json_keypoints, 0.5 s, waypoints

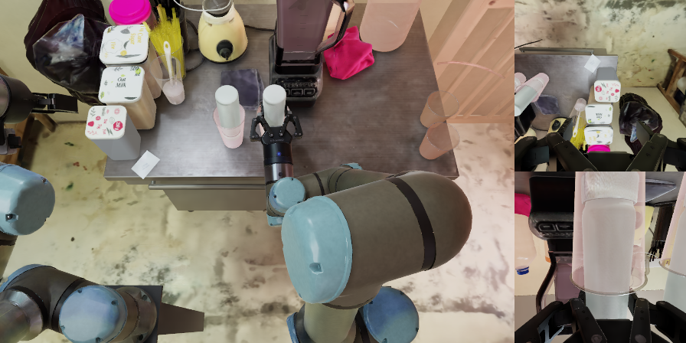R 531 -76 192, 98 7 17, -7 100 0, 58. L 372 368 424, 47 0 -88, -1 100 -1, 88. Camera -21 -42 1016, 40 1 -92, 0 -100 -1
{"right": {"points": [412.8, -84.0, 171.6, 533.4, -115.0, 191.9, 528.1, -36.9, 192.0]}, "left": {"points": [316.2, 368.0, 530.4, 372.1, 421.3, 424.0, 372.8, 313.8, 424.9]}}

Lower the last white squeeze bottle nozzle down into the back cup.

{"right": {"points": [412.9, -83.9, 171.0, 534.3, -129.6, 192.1, 527.0, -22.4, 192.7]}, "left": {"points": [316.2, 368.0, 530.4, 372.1, 421.4, 424.0, 372.8, 313.8, 424.9]}}
